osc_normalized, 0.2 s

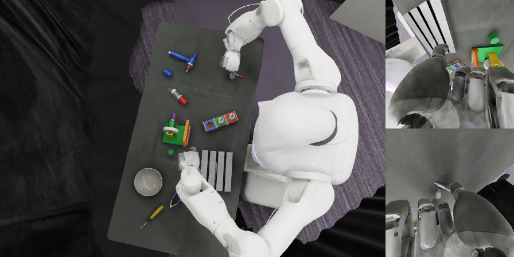R 269 -383 14, 0 -1 -100, -31 -95 0, 19, tips -48 -75 197, -47 -102 194, -28 -72 101, -7 -73 95, 13 -82 86. L 405 140 169, 1 1 -100, 48 -88 0, 68, tips -56 53 199, -54 133 198, -26 75 101, -7 77 96, 12 80 85. Camera 393 244 1402, 3 -20 -98, -99 -14 0

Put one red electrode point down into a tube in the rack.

[0.001, 0.001, -0.016, 0.000, 0.000, 0.000, 0.62, 0.000, 0.000, 0.000, 0.000, 0.000, 0.000, 0.000, 0.000, 0.000, 0.000, 0.000, 0.000, 0.000, 0.000, 0.000, 0.000, 0.000, 0.000, 0.000, 0.000, 0.000, -0.48, 0.000, 0.000, 0.000, 0.000, 0.000, 0.000, 0.000, 0.000, 0.000, 0.000, 0.000, 0.000, 0.000, 0.000, 0.000]
